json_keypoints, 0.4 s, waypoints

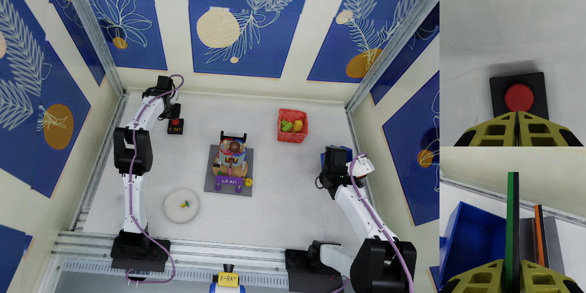R 297 -425 151, 45 -70 -56, -88 -43 -17, 10. L 551 278 87, 42 -3 -91, -6 -100 0, 0. Camera -119 40 946, 52 2 -85, 7 -100 2
{"right": {"points": [242.9, -341.2, 218.4, 309.9, -418.2, 153.6, 283.5, -431.2, 148.6]}, "left": {"points": [500.8, 281.6, 196.0, 550.6, 268.4, 87.2, 551.7, 288.4, 87.1]}}

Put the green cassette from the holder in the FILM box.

{"right": {"points": [244.6, -338.5, 215.7, 307.8, -416.6, 149.3, 290.2, -425.6, 146.1]}, "left": {"points": [500.6, 281.4, 196.2, 550.5, 268.2, 87.4, 551.7, 288.1, 87.3]}}
